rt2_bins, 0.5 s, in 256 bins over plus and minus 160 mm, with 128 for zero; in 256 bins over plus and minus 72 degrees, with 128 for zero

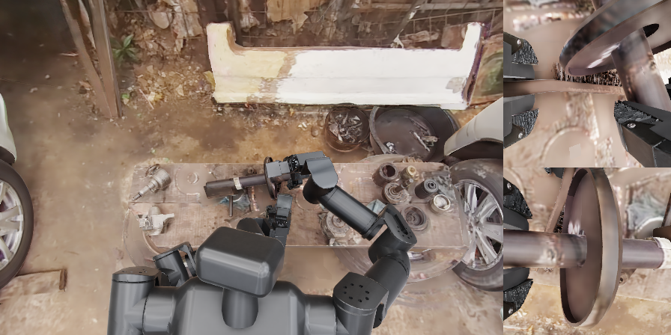R 516 -140 108, 22 17 -96, 94 23 25, 43. L 408 -114 23, 64 -4 -77, -9 -100 -2, 21. Camera -33 -8 1317, 43 0 -90, 5 -100 2

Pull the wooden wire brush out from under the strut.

0 128 128 128 128 128 128 255 128 128 128 128 128 129 255
